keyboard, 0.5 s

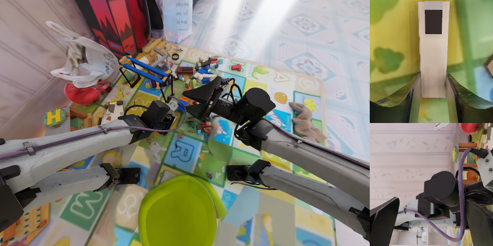R 16 309 193, -87 3 49, 2 100 -2, 86. L -90 542 175, 30 85 43, 84 -2 -55, 30. Camera 571, 2 94 34, 100 -2 0

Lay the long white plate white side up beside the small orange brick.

L> x30
